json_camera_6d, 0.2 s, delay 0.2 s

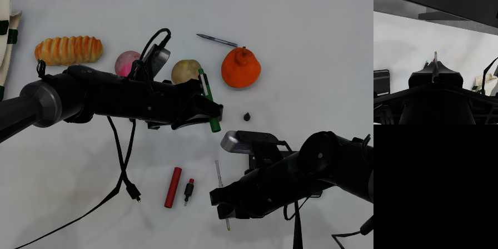R 63 136 692, -51 43 75, -85 -10 -52, 3. L 37 -22 727, 84 11 53, -52 39 75, 14. Camera 841, -3 -44 -90
{"right": {"position": [0.063, 0.136, 0.692], "rotation": [0.153, 0.898, -0.413, -0.847, -0.097, -0.523], "gripper": 0.003}, "left": {"position": [0.037, -0.022, 0.727], "rotation": [0.124, 0.913, -0.389, -0.525, 0.393, 0.755], "gripper": 0.014}}

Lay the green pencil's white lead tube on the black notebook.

{"right": {"position": [0.064, 0.125, 0.687], "rotation": [0.117, 0.928, -0.353, -0.839, -0.098, -0.536], "gripper": 0.000}, "left": {"position": [0.037, -0.007, 0.728], "rotation": [0.093, 0.906, -0.414, -0.535, 0.396, 0.747], "gripper": 0.000}}
